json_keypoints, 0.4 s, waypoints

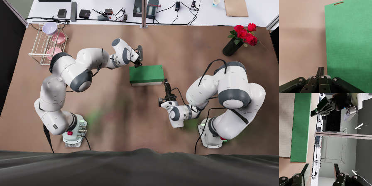R 314 -170 152, 97 22 -4, 2 10 99, 52. L 505 27 75, 3 -47 -88, -100 -4 -1, 0. Camera -147 4 1219, 32 2 -95, 3 -100 -1
{"right": {"points": [197.4, -196.0, 157.4, 313.7, -173.4, 116.8, 315.1, -166.1, 188.1]}, "left": {"points": [501.3, 83.5, 180.5, 494.6, 26.2, 74.8, 514.7, 27.1, 74.9]}}

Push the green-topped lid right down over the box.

{"right": {"points": [197.2, -195.9, 157.4, 313.5, -173.3, 116.5, 314.9, -165.9, 188.3]}, "left": {"points": [520.1, 81.8, 220.9, 512.1, 25.7, 114.7, 532.1, 26.6, 114.6]}}
